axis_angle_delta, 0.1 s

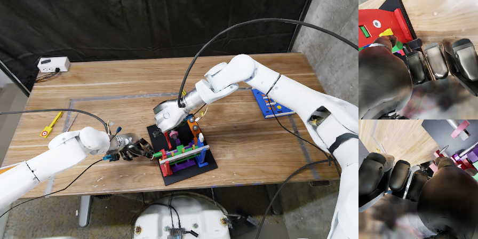R 460 45 167, 27 12 -95, 18 -98 -7, 10, tips -14 -156 235, -14 -173 236, 3 -143 142, 23 -147 143, 40 -148 124. L 404 98 76, -47 -65 -59, 69 16 -71, 13, tips -40 155 228, -40 176 229, -19 151 138, 1 153 133, 18 163 120. Camera 34 36 875, 55 -5 -83, -10 -100 0

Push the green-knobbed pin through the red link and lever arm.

right position: 0.0 -0.1 -0.6; rotation: -0.90 0.43 0.00 1.0; gripper: 0.0; thumb: 0.0 0.0 0.0; index: 0.0 0.0 0.0; middle: 0.0 0.0 0.0; ring: 0.0 0.0 0.0
left position: 0.1 0.1 0.0; rotation: 0.59 -0.63 0.50 0.1; gripper: 0.0; thumb: 0.0 0.0 0.0; middle: 0.0 0.0 0.0
